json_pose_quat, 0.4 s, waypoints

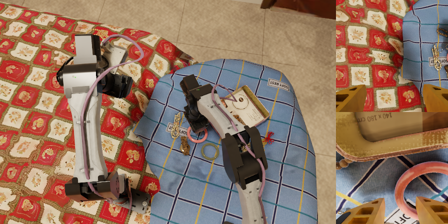R 333 65 34, 0 1 -100, -71 -70 -1, 32. L 271 311 322, 48 -2 -88, -2 -100 1, 58. Camera -68 33 1070, 37 13 -92, 32 -95 0
{"right": {"position": [0.333, 0.065, 0.034], "rotation": [0.006, -0.922, 0.387, 0.004], "gripper": 0.032}, "left": {"position": [0.271, 0.311, 0.322], "rotation": [0.006, 0.969, -0.007, 0.247], "gripper": 0.058}}

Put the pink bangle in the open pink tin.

{"right": {"position": [0.330, 0.066, 0.006], "rotation": [0.005, -0.923, 0.385, 0.001], "gripper": 0.033}, "left": {"rotation": [0.005, 0.969, -0.007, 0.248]}}
